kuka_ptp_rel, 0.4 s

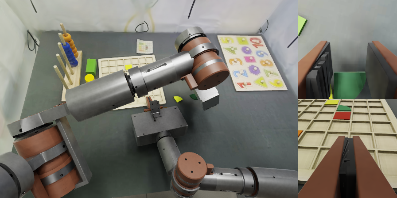R joints -54 110 19 -59 -40 73 85, 470 91 28, 92 16 -37, 17 -99 0, 0. L joints -133 -101 149 -73 -32 77 -1, 473 -72 73, 11 -42 -90, -96 -27 0, 24. Camera 205 163 564, 46 -12 -88, -8 -99 9

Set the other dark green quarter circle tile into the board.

L: PTP_REL {A1 0.73, A2 0.09, A3 -0.06, A4 -5.62, A5 6.07, A6 5.20, A7 -14.31}
L: GRIP(19.8)
